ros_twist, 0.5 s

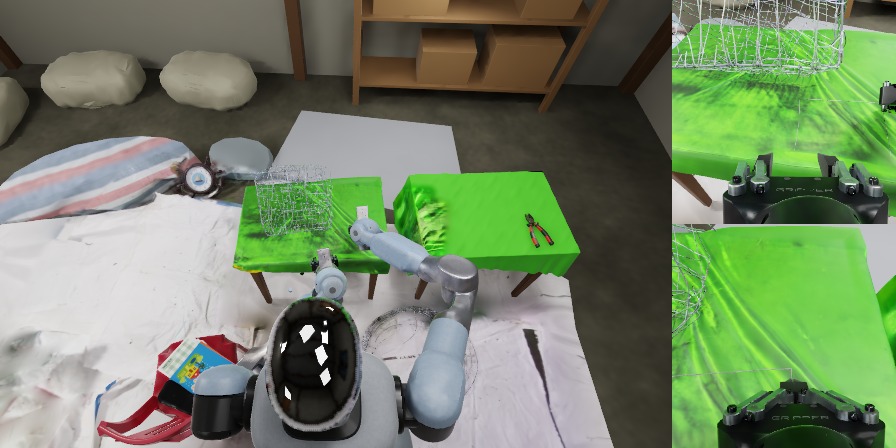R 712 -92 12, 57 5 -82, 7 -100 -1, 1. L 536 45 95, 69 14 -71, 20 -98 0, 50. Camera -96 -44 1261, 56 3 -83, 2 -100 -3

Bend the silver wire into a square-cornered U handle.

right_twist: {linear: {x: 0.000, y: 0.003, z: 0.000}, angular: {x: 0.00, y: 0.00, z: 0.01}}
right_gripper: {position: 0.020}
left_twist: {linear: {x: 0.000, y: 0.000, z: 0.000}, angular: {x: 0.00, y: 0.00, z: 0.00}}
left_gripper: {position: 0.050}
